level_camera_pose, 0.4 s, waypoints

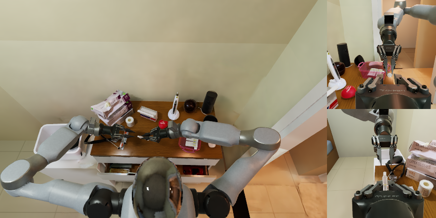R -112 977 460, -89 46 5, 6 0 100, 12. L -165 952 467, 97 26 -4, -4 1 -100, 26. Camera 1179, 1 83 56, 100 -1 0
R472744365411546505506500600012 L459738367597526496496501400026

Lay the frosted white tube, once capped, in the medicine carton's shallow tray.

R472744365411546505506500600000 L450746387589528537539497408026
